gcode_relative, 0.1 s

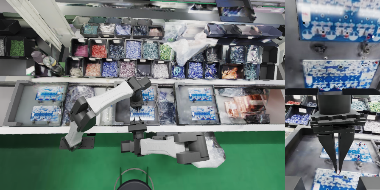R 139 -83 160, 96 7 -29, 8 -100 5, 24. L 189 -89 179, -14 -13 -98, 8 -99 12, 3. Camera 36 -67 956, 31 -6 -95, -1 -100 6

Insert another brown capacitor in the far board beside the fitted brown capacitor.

T1 G91 G1 X0.0 Y0.0 Z0.0 A0.0 B0.0 C0.0 S24.1
T2 G91 G1 X-0.2 Y-0.6 Z0.3 A-0.2 B0.1 C-0.1 S0.0
